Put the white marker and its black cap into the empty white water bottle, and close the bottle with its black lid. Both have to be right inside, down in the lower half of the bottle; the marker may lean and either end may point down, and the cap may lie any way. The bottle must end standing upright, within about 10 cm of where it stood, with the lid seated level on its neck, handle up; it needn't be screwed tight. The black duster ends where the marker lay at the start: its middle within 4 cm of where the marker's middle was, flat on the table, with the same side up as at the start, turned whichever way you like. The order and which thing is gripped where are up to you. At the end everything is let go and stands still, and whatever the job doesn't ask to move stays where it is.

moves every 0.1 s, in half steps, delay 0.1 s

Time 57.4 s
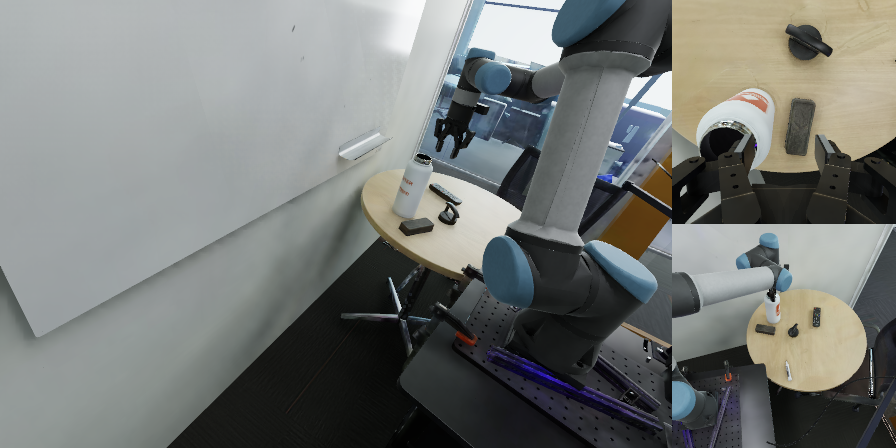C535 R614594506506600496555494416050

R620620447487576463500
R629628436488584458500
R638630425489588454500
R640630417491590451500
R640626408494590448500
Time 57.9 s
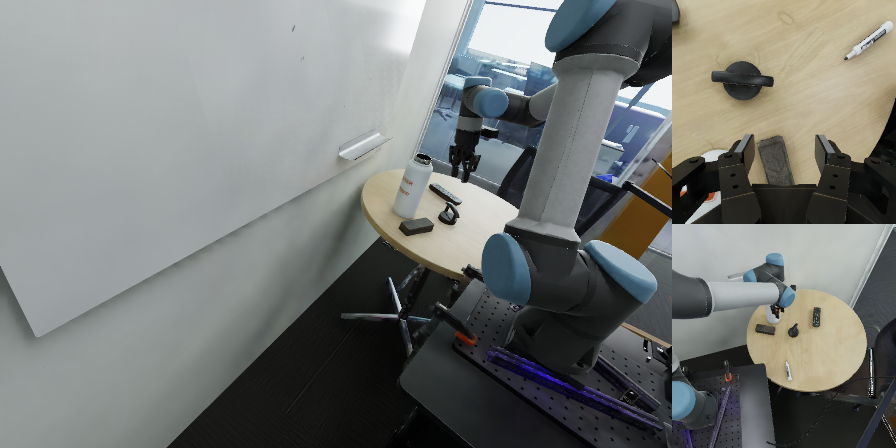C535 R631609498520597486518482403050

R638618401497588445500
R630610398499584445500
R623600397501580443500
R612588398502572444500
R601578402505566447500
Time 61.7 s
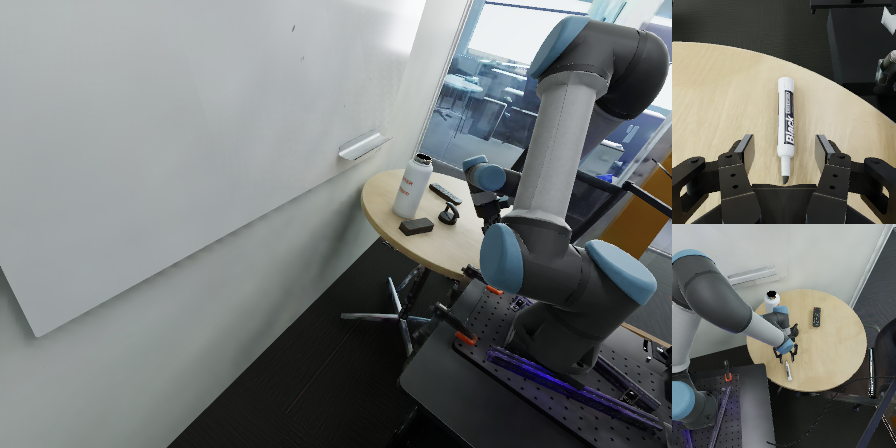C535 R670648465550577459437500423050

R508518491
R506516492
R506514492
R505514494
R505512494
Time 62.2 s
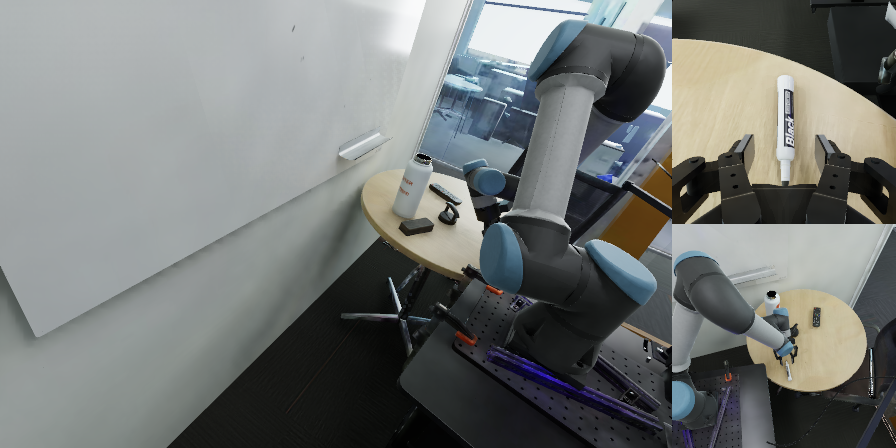C535 R671650464550577459437500423050

R505510494
R505510494
R504508495
R504508495
R504508495
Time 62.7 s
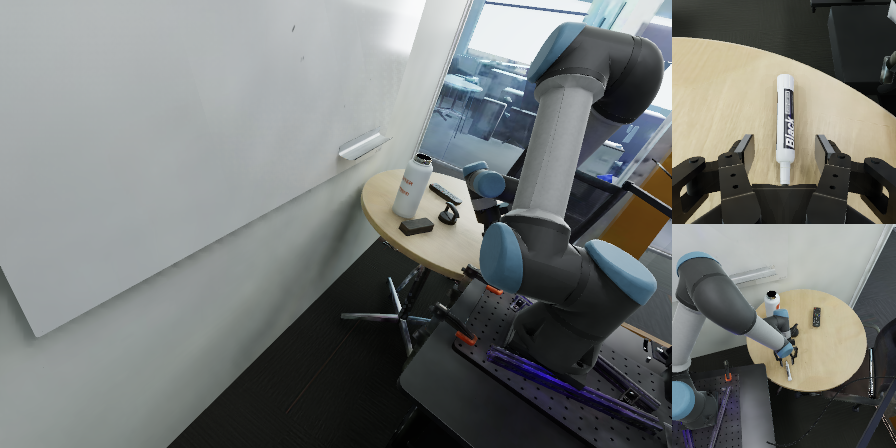C535 R672651463550577459437500423050

R504508495
R504508495
R504508495
R504508495
R504508495
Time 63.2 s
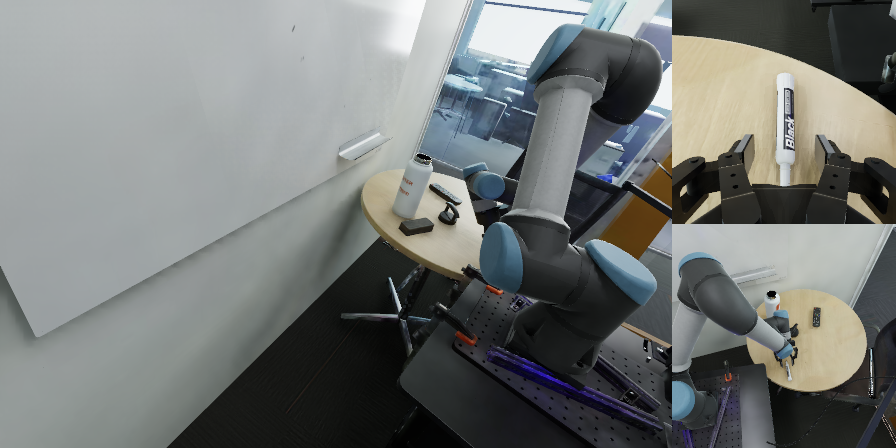C535 R672653463550577459437500423050

R504508495
R504508495
R504506495
R503504497
R503502497
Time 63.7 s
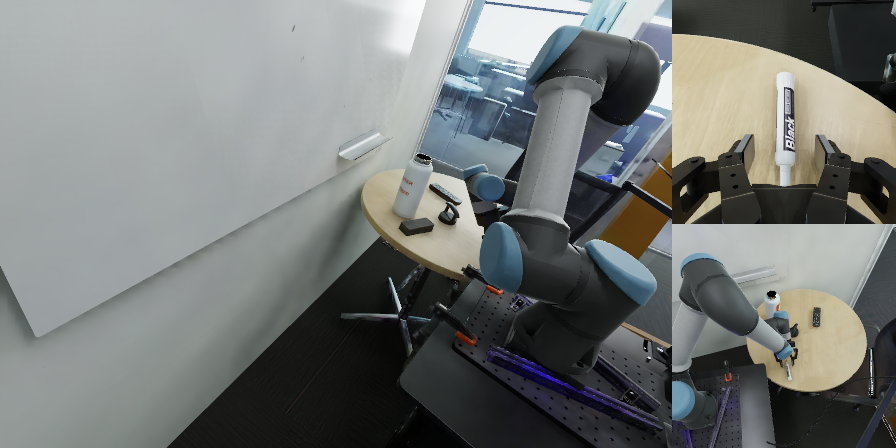C535 R673654463550577459437500423050

hold
hold
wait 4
R500500500500500500460
R500500500502500501460
R500500500502500501460
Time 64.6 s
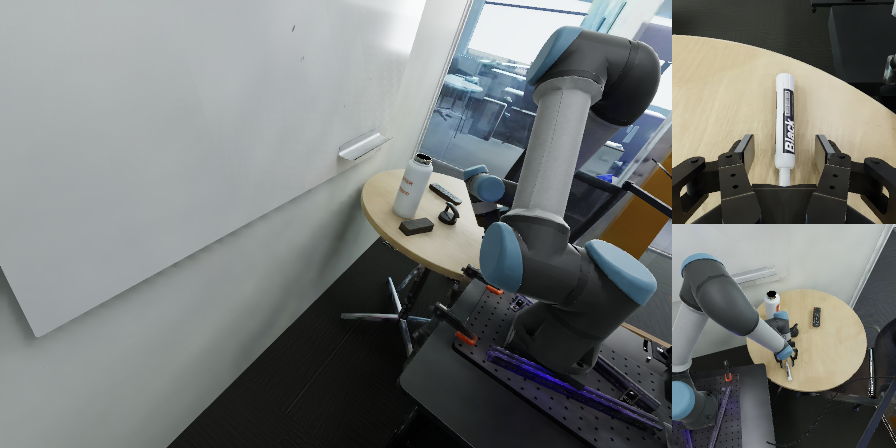C535 R673654462550576459437500423050

hold
R499500502500500500464
R499498502500500500479
R499498502500500500484
R499498502500500500484
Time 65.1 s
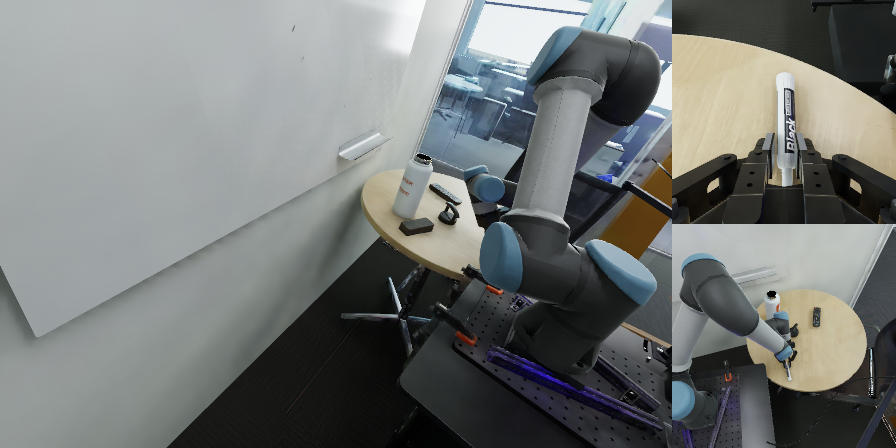C535 R673654462550577459437500423016

R500498503500500500484
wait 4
R499488502
R499476502
R500464500
R500456500
R500462500
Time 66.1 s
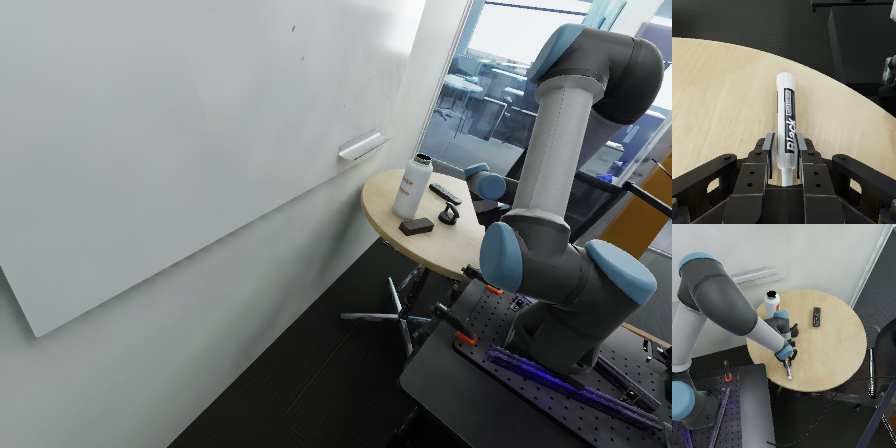C535 R673651463550577459437500423016

R500474497
R500484497
R498492496
R498498496
R498500496
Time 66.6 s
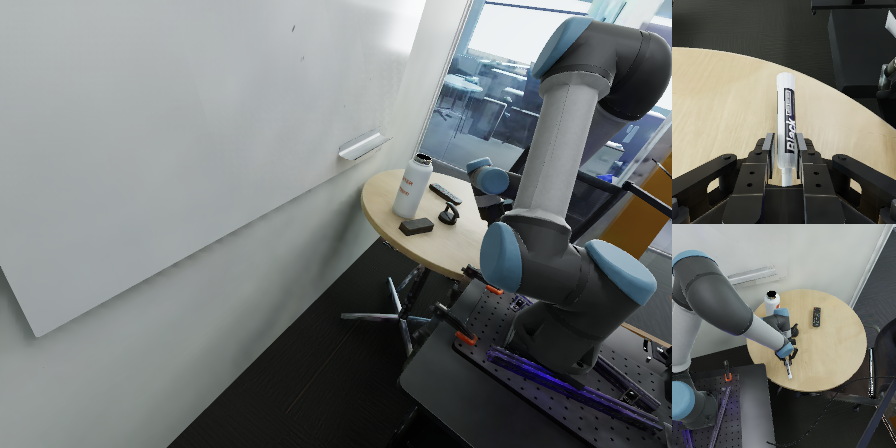C535 R673648463550577460437500423016

R498500496
hold
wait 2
R497500503502500501490
R487496515510504506490
R469488534521508512490
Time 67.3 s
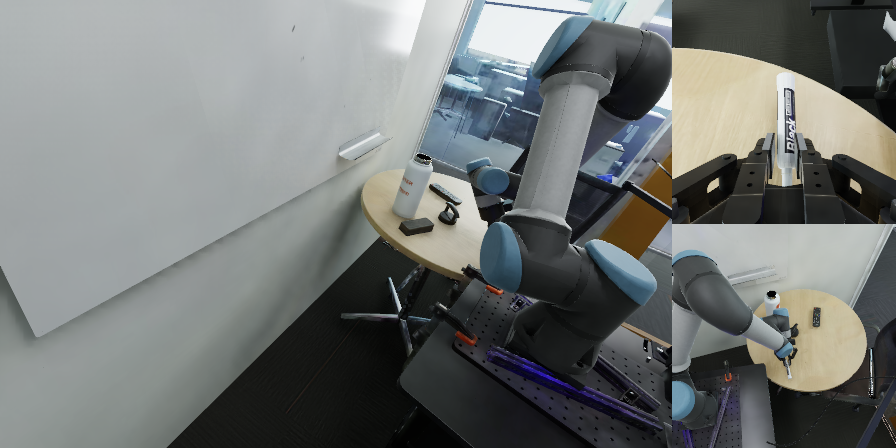C535 R673648462550577459437500423016

R448476556534514521490
R425460580548520527490
R401442605560524537490
R379420628569526545490
R359392646577524554490
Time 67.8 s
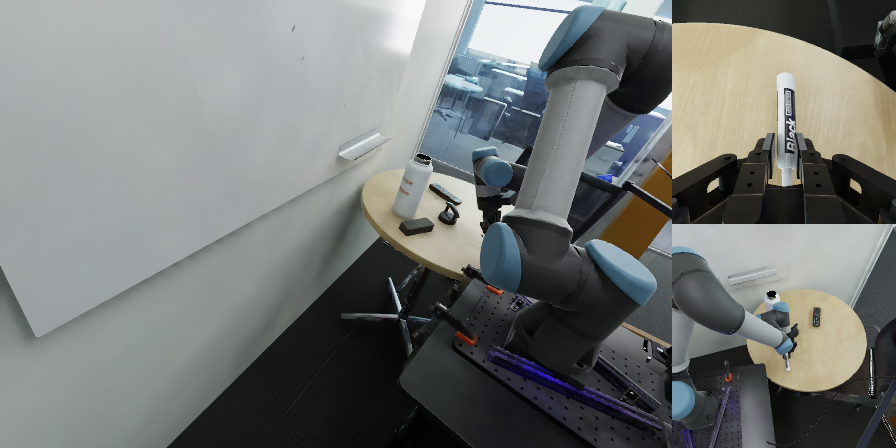C535 R662643473535590474429507430016

R343364658583522559490
R376384626565516547490
R368360627565514550490
R359338622566510555490
R343306622569506561490
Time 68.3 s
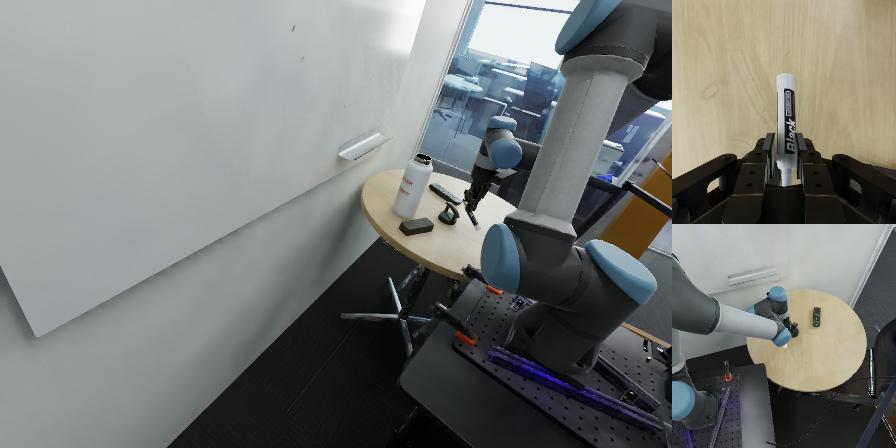C535 R641625493508599508420511441016

R375340593555504549490
R371322585554500551490
R373314571553496549490
R370304561551494551490
R378308549548492548490
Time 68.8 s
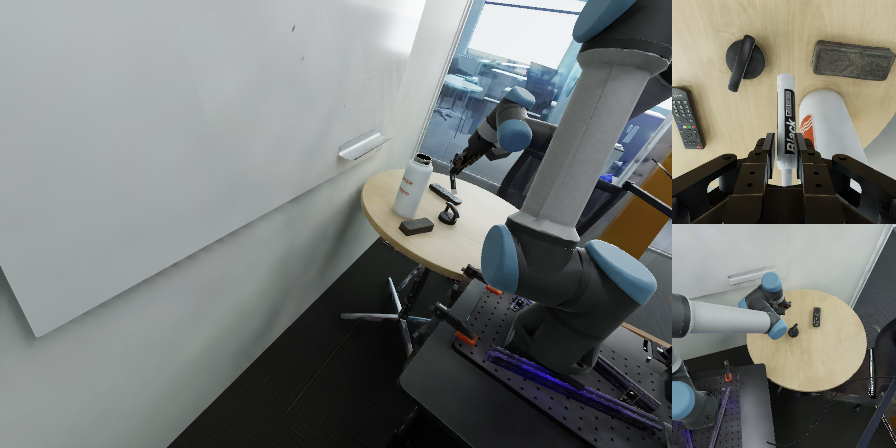C535 R621599506481591536417505445016

R395328535542492540490
R421366523531492529490
R449410514520494520490
R471446510512496510490
R486470507506498505490
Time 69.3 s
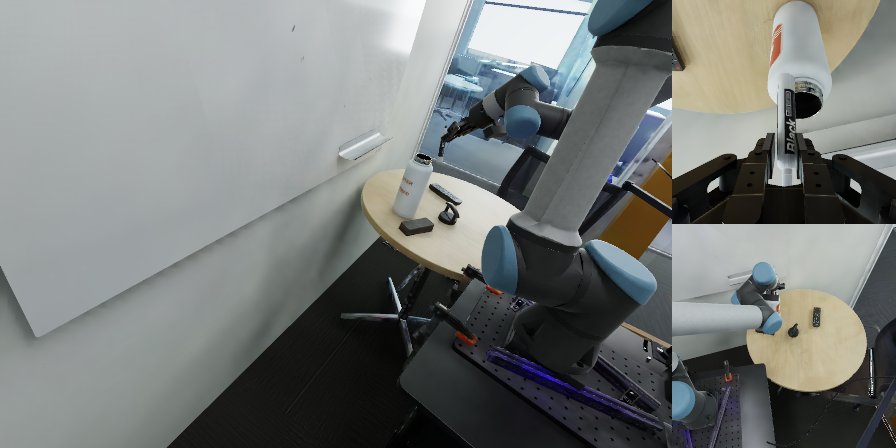C535 R608578510464579550419500442016

R495482506
R498488506
R499492504
R499494504
R500496503
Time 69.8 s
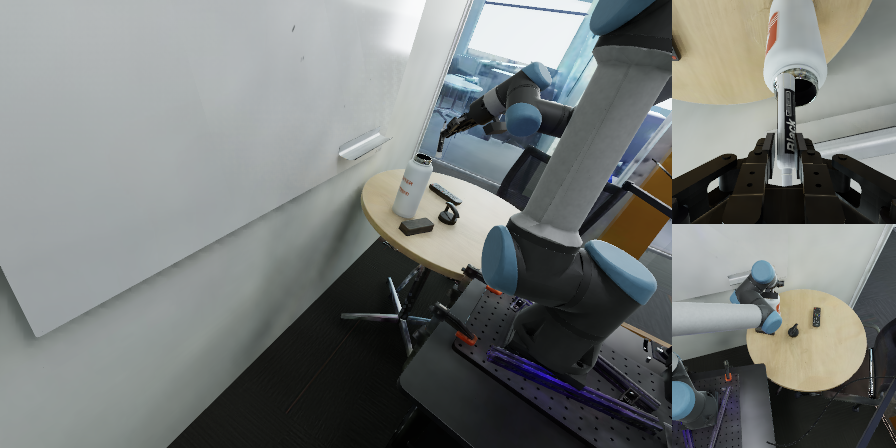C535 R607576510463578551419500442016

hold
hold
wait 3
R493504505
R485506511
R479506516
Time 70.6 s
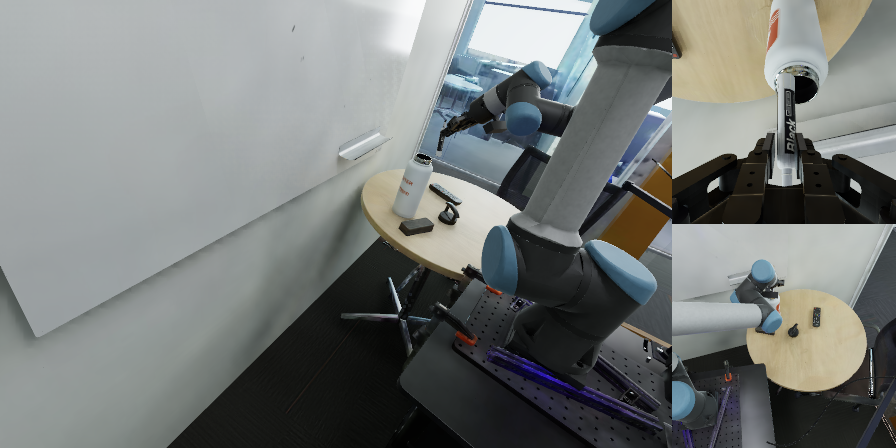C535 R606576511463578551419500442016

R473508519
R471510522
R469510524
R469512524
R468512525
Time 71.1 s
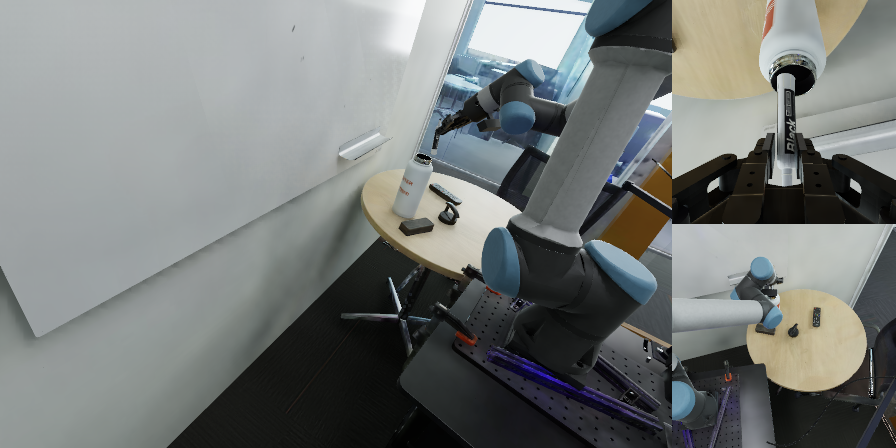C535 R603576513463578551419500441016

R469514524
R471518522
R476526516
R481532513
R489538507
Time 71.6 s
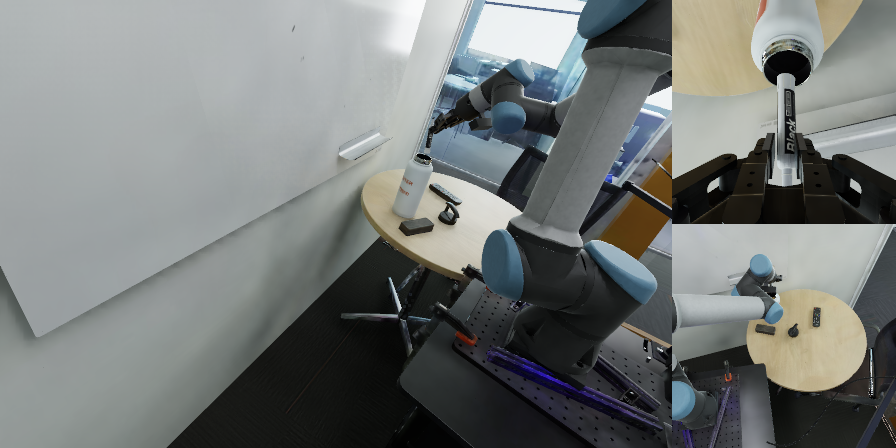C535 R598578517463578551419500441016

R496542502
R501546498
R504548495
R504542495
R505540494
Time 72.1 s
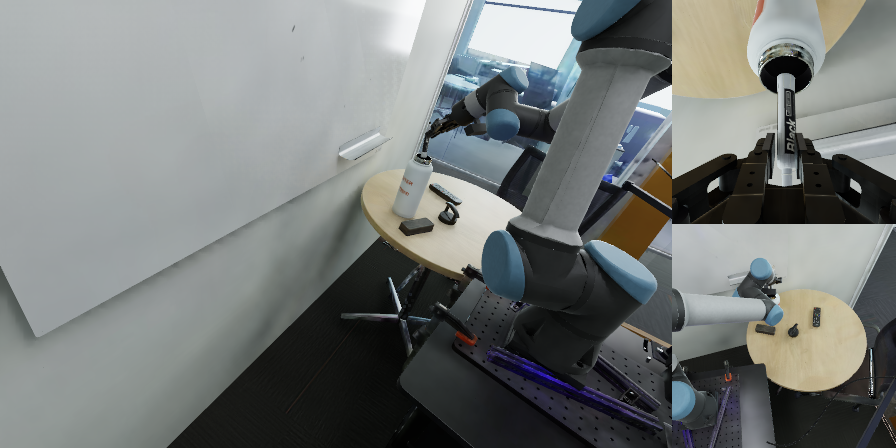C535 R597583517463577551419500441016

R505538494
R505536494
R505536494
R505536494
R505534494
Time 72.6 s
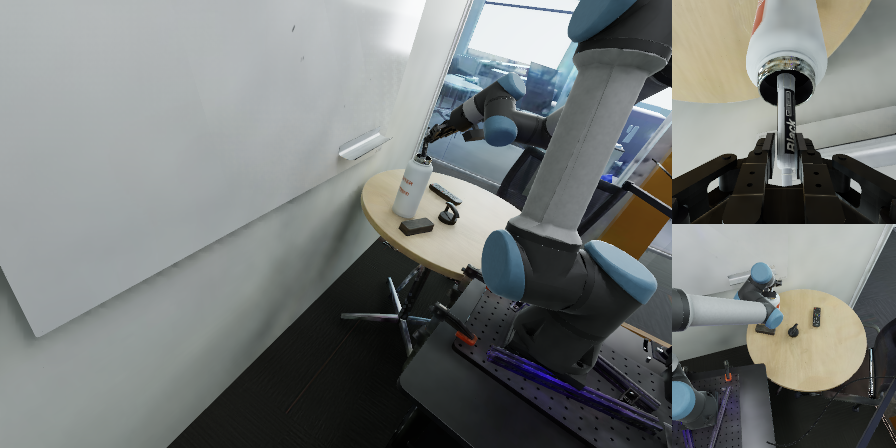C535 R598586517463578551419500441016

R505532494
R504530495
R504528495
R504528495
R504526495
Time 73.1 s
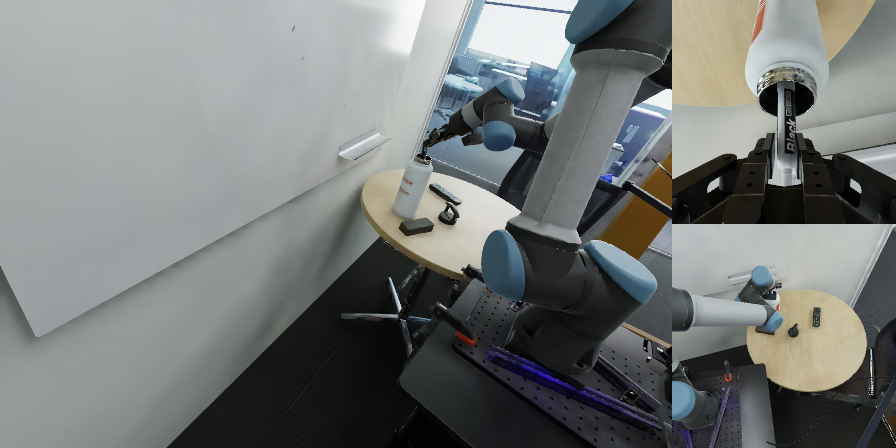C535 R598589516463578551419500441016

R504524495
R504524495
R504522495
R504520495
R504520495
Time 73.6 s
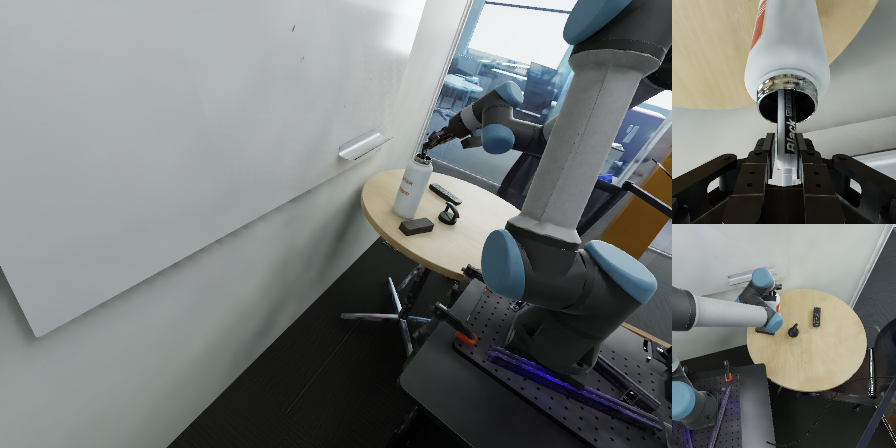C535 R599591516463578551419500441016

R504520495
R501520496
R501520496
R501520496
R503520497
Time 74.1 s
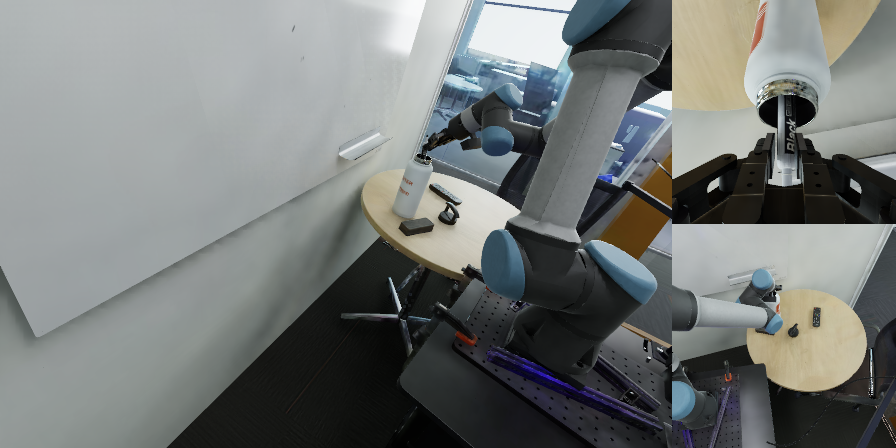C535 R599592516463578551419500441016

R504520495
R504520495
R504518495
R501516496
R501514496
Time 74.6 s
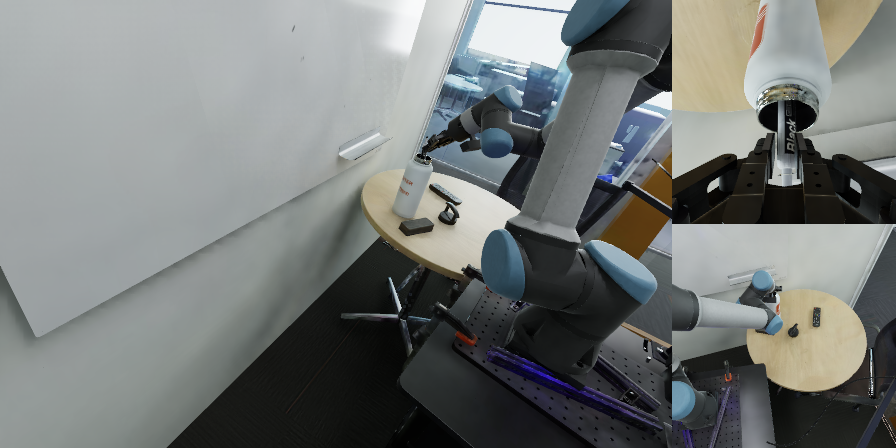C535 R599594516463578551419500441016

R501514496
R503512497
R501508498
R501506498
hold
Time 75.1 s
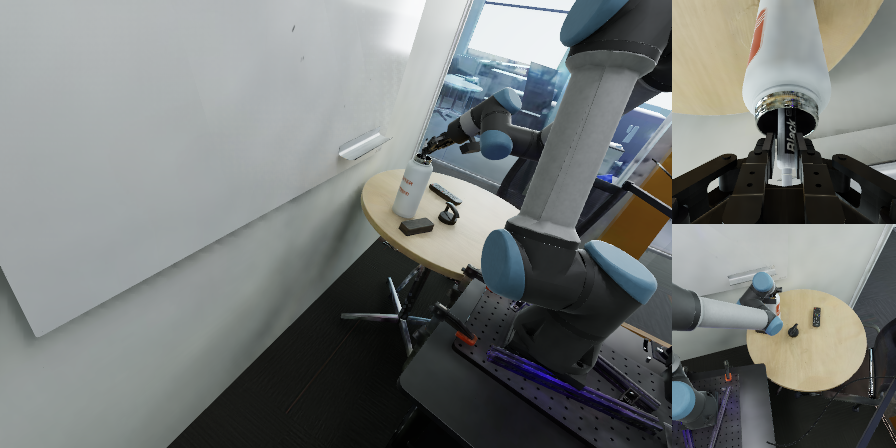C535 R599595515463578551419500442016

hold
hold
hold
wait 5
R499496502500500500534
R499496502500500500534
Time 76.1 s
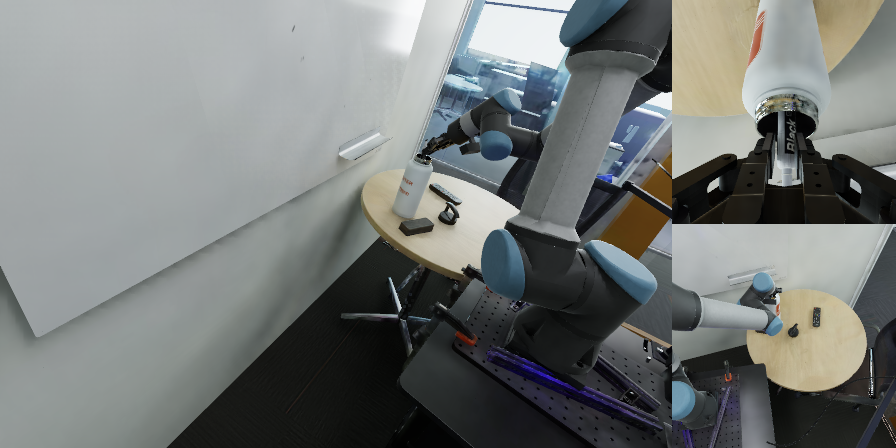C535 R599596515463578551419500442016

R499496502500500500534
R500496500500500500534
R500496500500500500526
R500496500501500498511
R510490501
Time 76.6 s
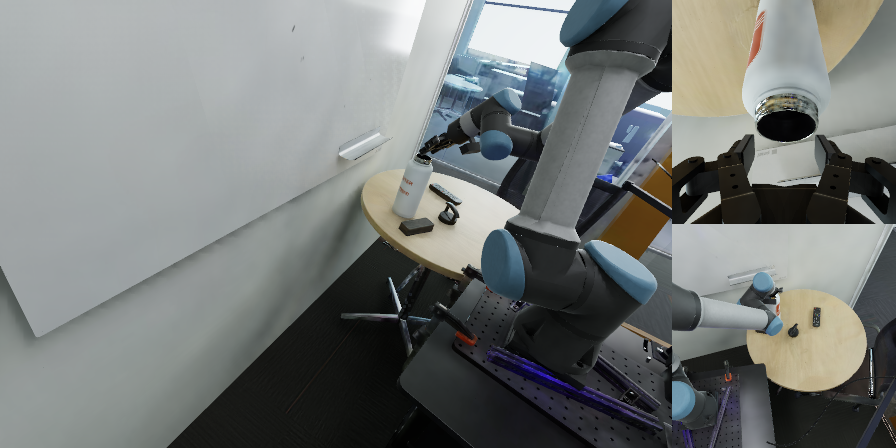C535 R599595515463578551419500442050

R520484501
R528478500
R536474501
R538474501
R541472501
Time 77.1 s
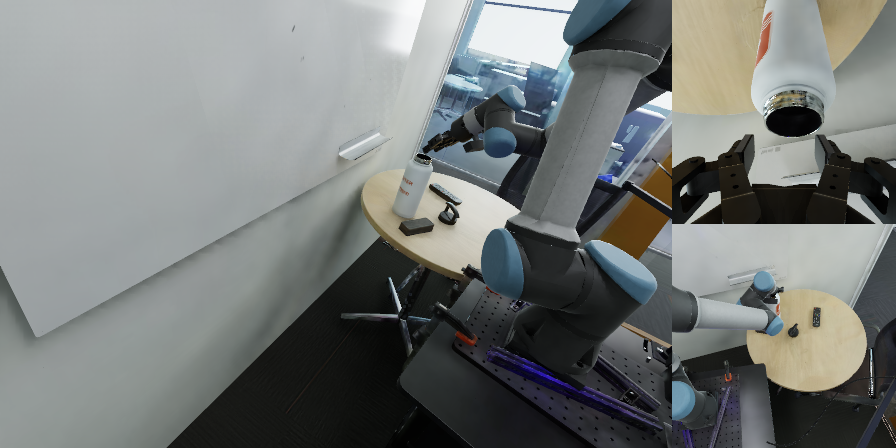C535 R602593515464578551419500442050

R541472501
R543472499
R543470499
R543470499
R533478501
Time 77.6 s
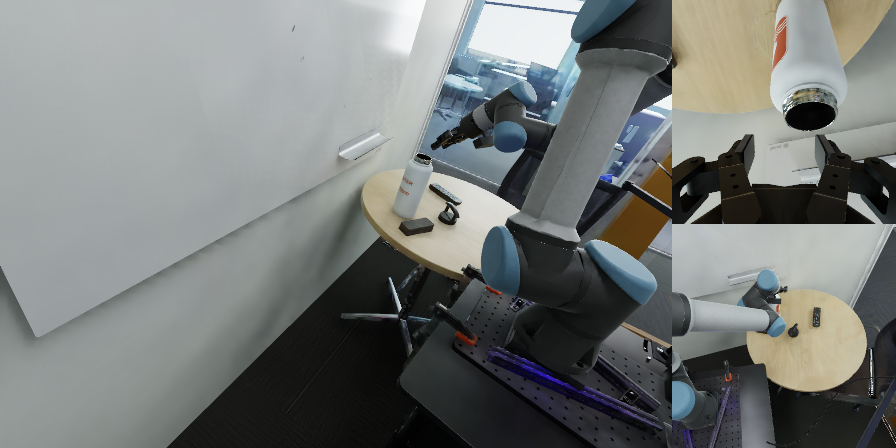C535 R608588515464578551419500442050

R523484501
R514492502
R510496501
R506498500
hold
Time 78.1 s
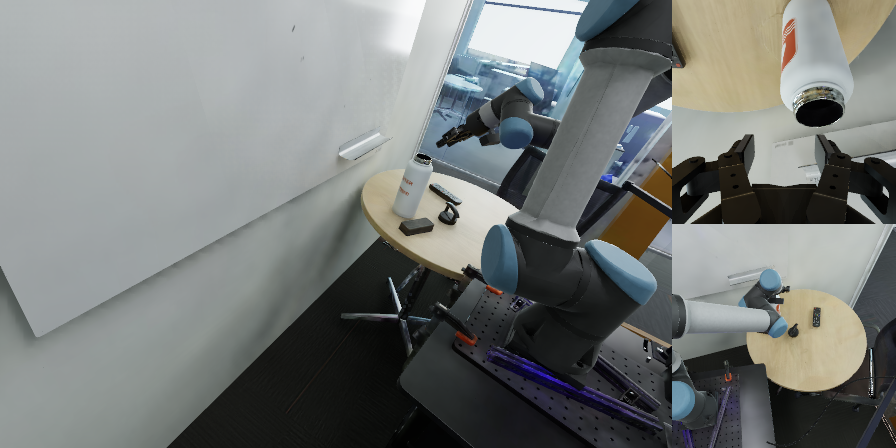C535 R611586515464578551419500442050

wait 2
R515522504490506499500
R551574514468522494500
R601642520439542485500
R647704514412562471500
R630678507423554474500
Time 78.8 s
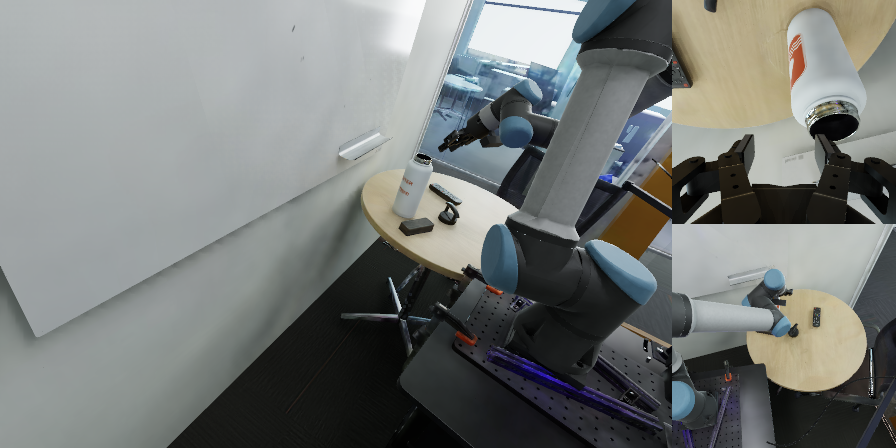C535 R617593517469584545414496448050

R645690489415558465500
R640676474420554462500
R622648469430546465500
R590608474449532473500
R555568481469520481500
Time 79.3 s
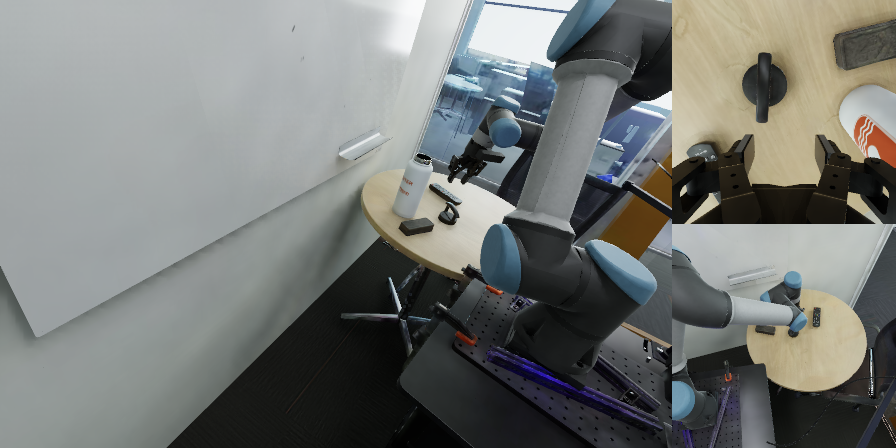C535 R639621515495600508402497480050

R530540489482510490500
R514522493491504495500
R505514497494502498500
R503512497
R501510498
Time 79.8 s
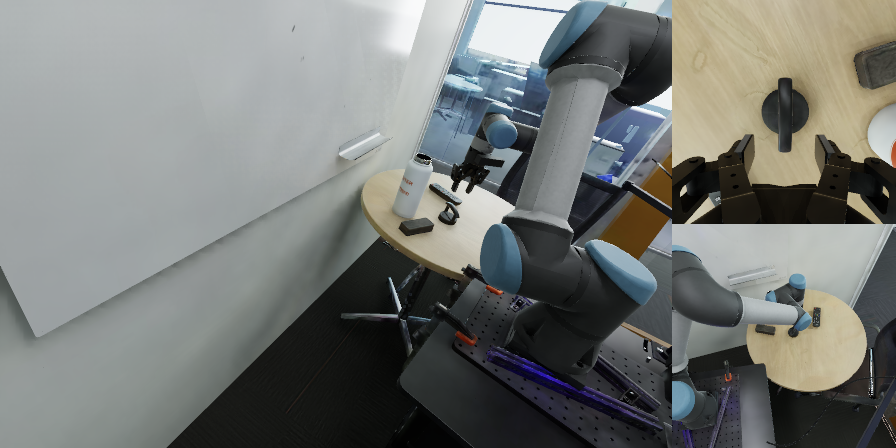C535 R643625514500600501401500484050

R498506499
hold
hold
hold
hold
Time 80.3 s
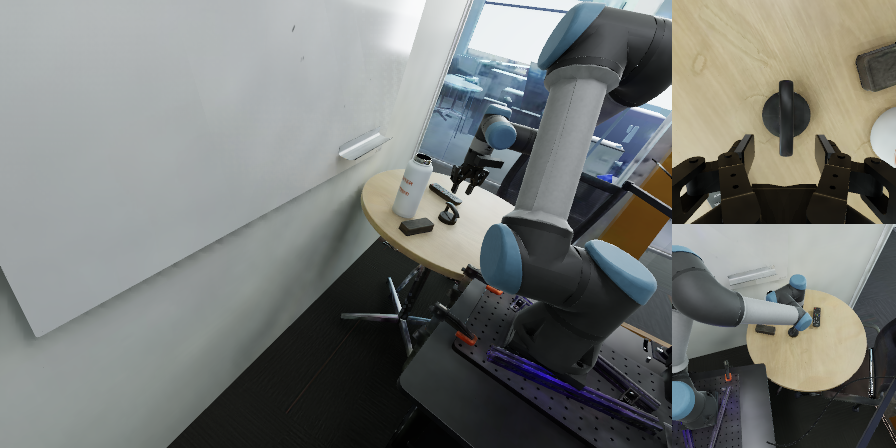C535 R643627514500600500401500484050

hold
R499508502
R500520500
R500530500
R498540499
R498544499
R498546499
R500536497
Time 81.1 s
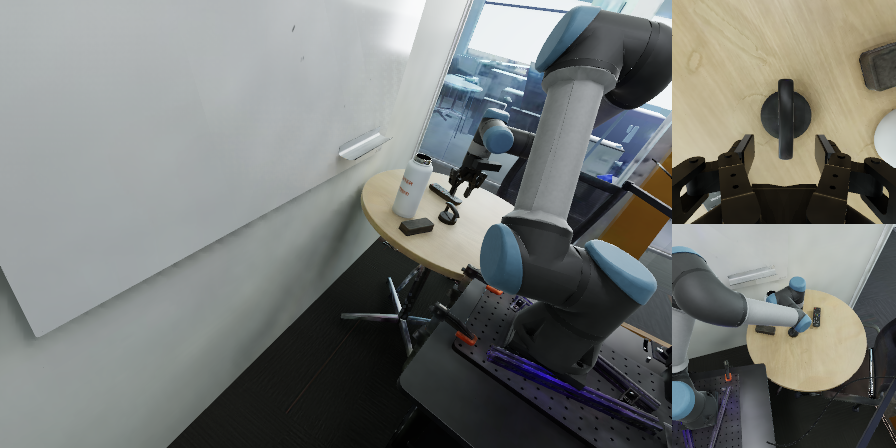C535 R643630514500600500401500484050

R500536497
R498534496500498500500
R498532496
R498532496
R498530496
